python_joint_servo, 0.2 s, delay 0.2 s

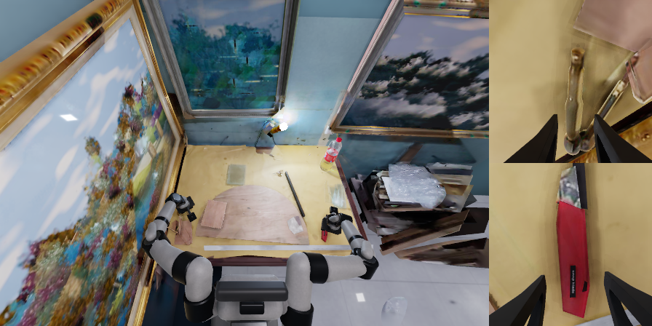R joints -35 70 -51 -75 93 44 9, 372 -487 49, 19 -6 -98, -30 -96 0, 50. L joints -46 47 -51 -63 -60 -37 -48, 496 374 51, 14 18 -97, -59 81 6, 30. Camera -57 30 1223, 62 -2 -79, -1 -100 2
right.servo_j([-0.618, 1.221, -0.887, -1.313, 1.622, 0.770, 0.164])
right.gripper.move(0.050)
left.servo_j([-0.802, 0.813, -0.895, -1.092, -1.044, -0.649, -0.844])
left.gripper.move(0.030)

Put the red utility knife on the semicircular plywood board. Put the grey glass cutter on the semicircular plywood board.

right.servo_j([-0.640, 1.170, -0.901, -1.242, 1.588, 0.769, 0.130])
left.servo_j([-0.786, 0.802, -0.897, -1.090, -1.084, -0.624, -0.827])
